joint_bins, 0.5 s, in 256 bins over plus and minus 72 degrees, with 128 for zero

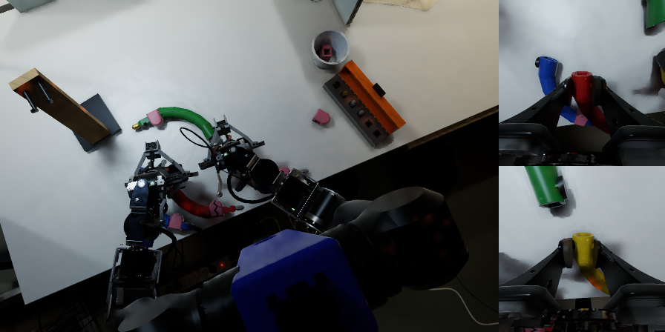R joints 14 -4 -30 69 8 -34 -61, 278 -20 22, 27 -2 -96, -8 -100 0, 31. L joints -13 -24 34 88 -29 14 68, 281 153 58, 25 -6 -97, -25 -97 0, 30. Camera 93 12 919, 14 -6 -99, -41 -91 0

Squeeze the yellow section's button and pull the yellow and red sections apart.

128 128 128 128 127 127 128 0 128 128 128 128 128 128 128 0
